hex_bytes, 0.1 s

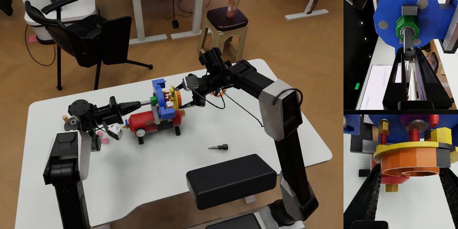R 29 638 513, -79 61 1, -24 -33 91, 65. L -122 633 477, 94 -3 33, 2 100 2, 11. Camera 805, 0 82 57, 100 0 0

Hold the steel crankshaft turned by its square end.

7F180F7EF7ED7E9803BE6800800800800800800FFF
